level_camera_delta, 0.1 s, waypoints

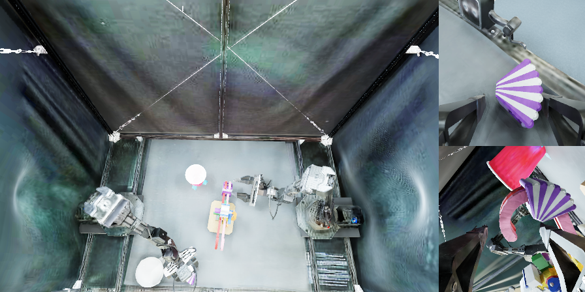R 86 1122 332, -98 4 21, -11 72 -68, 60. L -108 1223 -32, 42 73 -53, -78 0 -62, 60. Camera 1240, 1 90 44, 100 -1 0

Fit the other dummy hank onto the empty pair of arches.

R499500500500502500501 L503495495499501498496
